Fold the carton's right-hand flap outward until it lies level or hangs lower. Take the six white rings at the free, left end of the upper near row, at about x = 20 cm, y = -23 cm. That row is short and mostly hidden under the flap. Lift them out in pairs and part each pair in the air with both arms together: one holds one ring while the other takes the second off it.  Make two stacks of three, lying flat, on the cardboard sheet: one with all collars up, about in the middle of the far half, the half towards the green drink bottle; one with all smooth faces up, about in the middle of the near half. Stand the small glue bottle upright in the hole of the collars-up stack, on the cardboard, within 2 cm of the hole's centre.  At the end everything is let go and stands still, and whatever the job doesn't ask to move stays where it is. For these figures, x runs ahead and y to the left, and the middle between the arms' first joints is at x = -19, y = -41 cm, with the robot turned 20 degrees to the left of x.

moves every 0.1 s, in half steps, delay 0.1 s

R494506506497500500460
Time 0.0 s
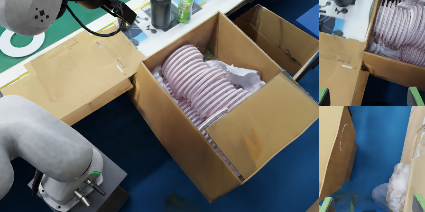C565 R616621255530588538579499439090e511579148 L475620370529588538579501438090e396578242

R488510511496502499460
R473522526490504498460
R458534540486506500460
R447542551483510500460
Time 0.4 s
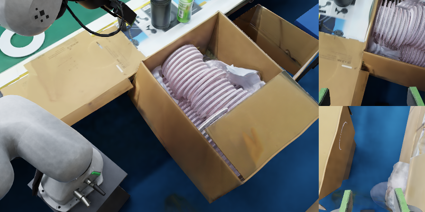C565 R614623257531588535579497439050e510578149 L475620370529588538579501438090e396578242

R441548560482510501460
R438548563482510501471
R437550564483510503487
R437548564483510503494
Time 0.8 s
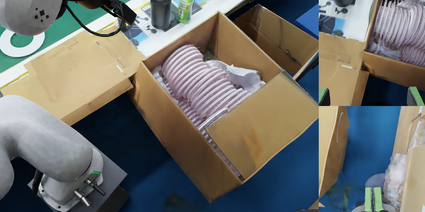C565 R606630264534591523576488436003e511574153 L475620370529588538579501438090e396578242

R437546567483510503500
R435542568482510504500
R437542570483510505500
R434542570481510507500
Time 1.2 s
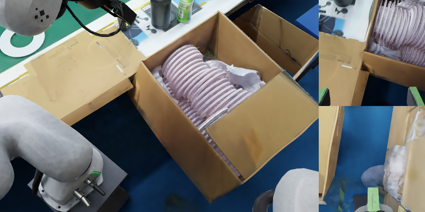C565 R598638272537592513573480434000e513569160 L475620370529588538579501438090e396578242

R434544567481510507500
R432544565479512507500
R434544564479512507500
R438542563477512505500
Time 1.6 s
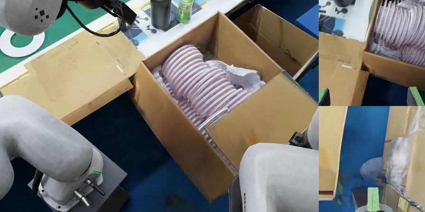C565 R588645281537593503571474434000e517562171 L475620370529588538579501438090e396578242

R442542561479514504500
R445542561477514502500
R448542561476514501500
R449540563476512501500
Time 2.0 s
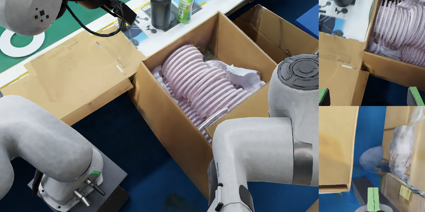C565 R576654290536593490567467434000e523556186 L475620370529588538579501438090e396578242

R449540566476512501500
R449542566476512501500
R448542567476512501500
R446544568477512502500
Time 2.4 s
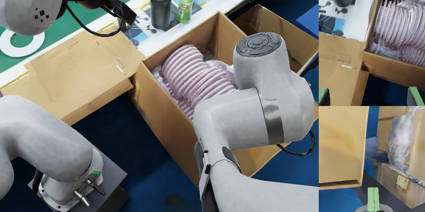C565 R569660296537591480564459435000e532553200 L475620370529588538579501438090e396578242

R445544570479514504500
R444546571479514504500
R442548570477514505500
R438552571477514505500
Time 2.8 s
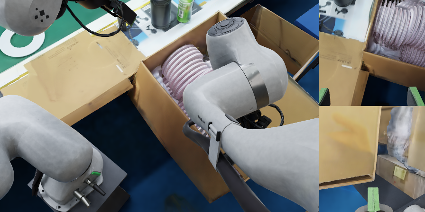C565 R561666304537588469561452437000e551554219 L475620370529588538579501438090e396578242

R434552570477514502500
R437552570476512501500
R438550568476512498500
R442548567477512497500
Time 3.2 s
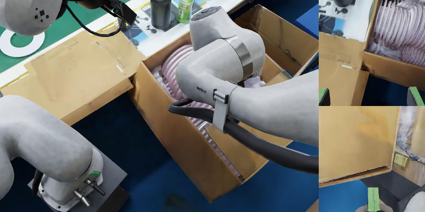C565 R552674313533584458559447439000e565566240 L475620370529588538579501438090e396578242

R445548567479512495500
R452550566482510495500
R461548560482508495500
R471538550487508496500
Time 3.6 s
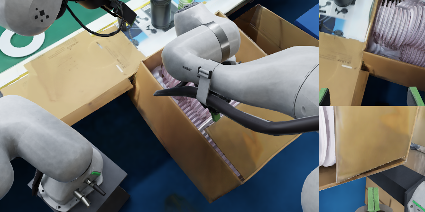C565 R543683321531580448557441443000e565580256 L475620370529588538579501438090e396578242

R478532543489506494500
R482524536492506494500
R487516532493506496500
R490512527494504494500
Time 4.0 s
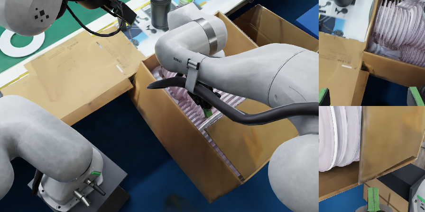C565 R539689326530576443555437445000e561591265 L475620370529588538579501438090e396578242

R491508522496504496500
R493506518496502496500
R494504517496502496500
R495504515496502496500
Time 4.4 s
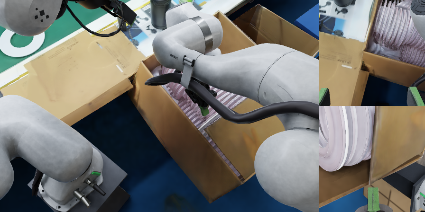C565 R538692329529575441555436446000e559596268 L475620370529588538579501438090e396578242

R494506517496502496500
R497504514497500494500
R498500513
R500496508
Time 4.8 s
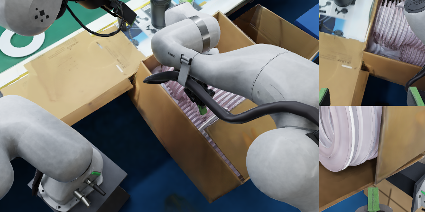C565 R537693330528574440554435446000e557599270 L475620370529588538579501438090e396578242

R503494506
R504492504
R504492504
R503494503
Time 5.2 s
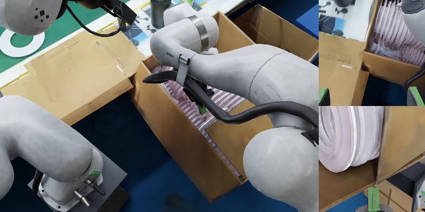C565 R537693331529574439553435446000e557600270 L475620370529588538579501438090e396578242

R500496503
hold
hold
hold
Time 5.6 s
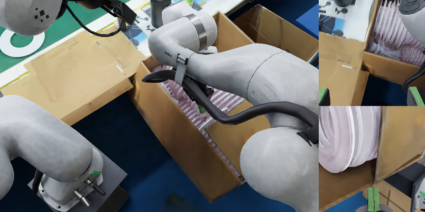C565 R537692331531573439553434446000e556601271 L475620370529588538579501438090e396578242

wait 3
R501512496
R504522493
R509548483
R510570476
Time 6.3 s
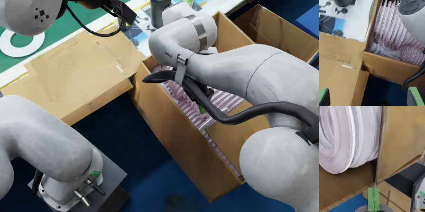C565 R537694331531573439552434447000e556602271 L475620370529588538579501438090e396578242

R518576466
R523572455
R531550448
R535530444
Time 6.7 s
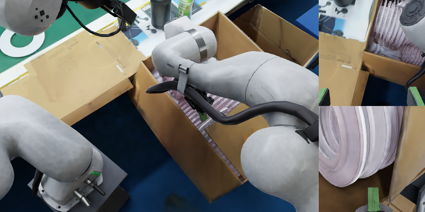C565 R540706327531572438553433448000e558602271 L475620370529588538579501438090e396578242

R533492451
R529460455
R522426459
R516406459507500502500
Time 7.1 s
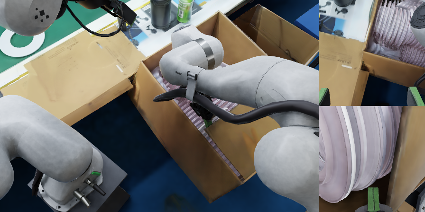C565 R544705323531572438552433448000e562598268 L475620370529588538579501438090e396578242

R518398452508502506500
R521396441508504509500
R524406438507504510500
R528414431510504513500
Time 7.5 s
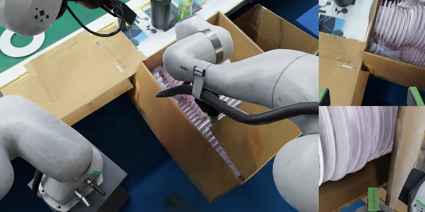C565 R547691320530575441553436445000e564586261 L475620370529588538579501438090e396578242

R531420426514504514500
R531428426514504514500
R537430417515504513500
R540432412515504513500
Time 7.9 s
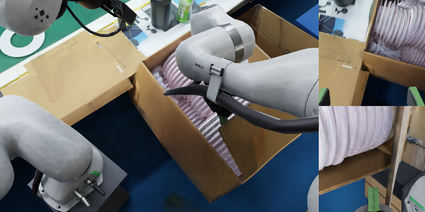C565 R551681316525580445555442440000e567575251 L475620370529588538579501438090e396578242

R540440412515504513500
R544446405517504512500
R547450402517504512500
R540464412515504507500
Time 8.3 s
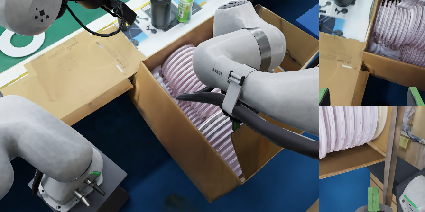C565 R556671308518585451559450436000e564563236 L475620370529588538579501438090e396578242

R545468409515504507500
R547474407515504507500
R553478402517506509500 L506506497497502500460
R558482399520508509500 L514514495497502500460
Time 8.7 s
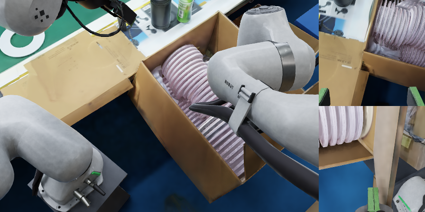C565 R563665297512589456561458433000e553554218 L475620370529588538579501438089e396578242

R563490398522508509500 L533532488492504500460
R564496396522508509500 L548546481486508500460
R564504396524508507500 L564558477482508498465
R561512399524508510500 L574564476480508497471
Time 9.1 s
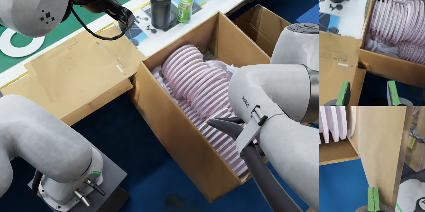C565 R570663287507592462562466429000e543552206 L477625368529589534577499436039e396576244

R558522402524508510500 L578566477480508497488
R555530405525510512500 L578568477480508497500
R551538409525510512500 L578568477480508497500
R548542412525510512500 L575566477480508497500
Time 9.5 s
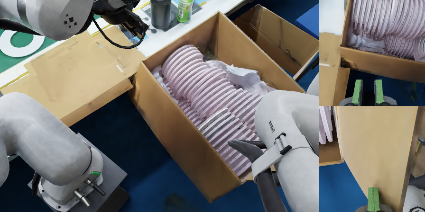C565 R580666275500595470563476426000e534552196 L487635364531592523573493432019e396570252

R545550417527510513500 L575566477480506497500
R542556420528510512500 L574566476480506497500
R541562424528510512500 L574566476479506498500
R538566427525510512500 L574566476479508498500
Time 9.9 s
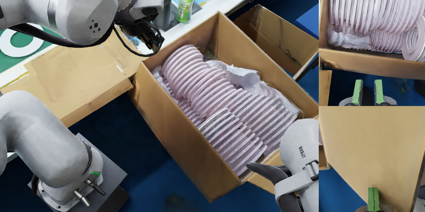C565 R588674264492598481562490423000e532553190 L498646360532594512569485429019e401562264

R534570434522510509500 L574564479479508498500
R531574440517508506500 L577560482479510495500
R526580447511508503500 L577560484479510495500
R525588454508508503500 L577560487479512495500
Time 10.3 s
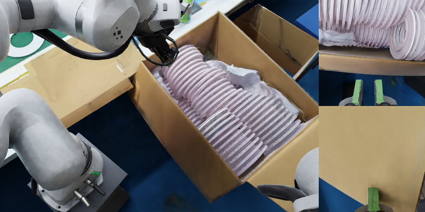C565 R593682256489599487562497421000e534552190 L507655355532595502567479429019e406557274

R523596466506506503500 L575562489479512498500
R524600476506506503500 L575562489479512498500
R526602486503506503500 L577562487482510498500
R526602492503506503500 L577564487482510498500
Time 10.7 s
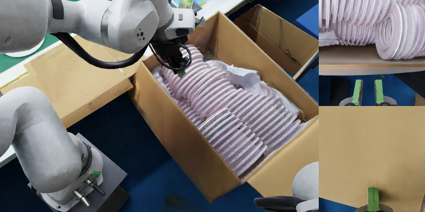C565 R596694253489599490561499421000e542551196 L517664351533594490563471428019e416552286

R523598498 L577564487482510498500
R521594505 L575564489482512498500
R520586512 L577566490482512498500
R517582514499506501500 L577566490482512498500
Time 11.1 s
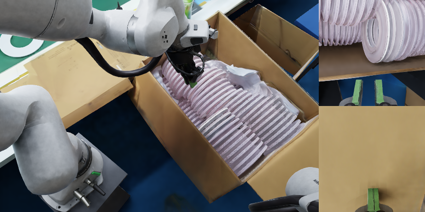C565 R599707254488599491562500421000e557552207 L526674347532593479559464428019e430551296

R513568513499508501500 L575566489480510497500
R511554509500508500500 L575566486479512498500
R508518503500508500500 L571566484482510498500
R506484497501508499500 L568568481482510498500
